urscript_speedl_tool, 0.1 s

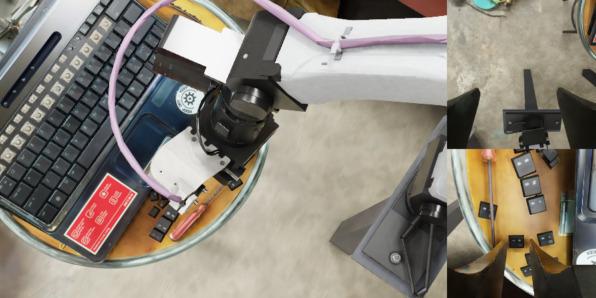R 8 737 172, -25 93 -28, -76 -1 64, 25. L -265 451 -148, -38 88 28, 58 0 81, 87. Camera 757, 0 98 22, 100 0 0

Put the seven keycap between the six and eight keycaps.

speedl(in_tool([-0.004, -0.009, 0.014, 0.05, -0.02, 0.02]), a=5) # right
rq_move(181) # right
speedl(in_tool([0.000, 0.000, 0.000, 0.00, 0.00, 0.00]), a=5) # left
rq_move(0) # left
